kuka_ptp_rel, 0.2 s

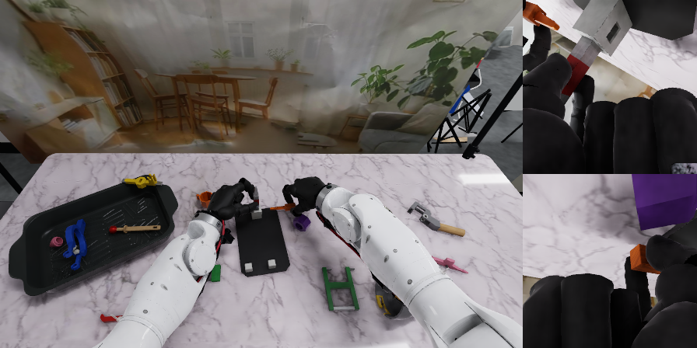R joints -60 -70 52 -59 -61 -13 7, 581 -97 45, -7 51 -86, -99 -12 1, 13, tips -12 -137 183, 2 -159 189, -24 -135 99, -2 -129 88, 10 -129 84. L joints 70 -91 -74 -49 55 -17 16, 578 2 79, 20 -95 -24, 98 21 -2, 12, tips -8 146 194, 3 158 182, -23 135 90, -9 132 79, 7 126 76. Camera 96 -11 705, 68 0 -73, 0 -100 1

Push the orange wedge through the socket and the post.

R: PTP_REL {A1 1.06, A2 -1.38, A3 -0.56, A4 3.28, A5 -0.69, A6 -0.44, A7 -1.73}
R: GRIP(0.0)
L: GRIP(0.0)
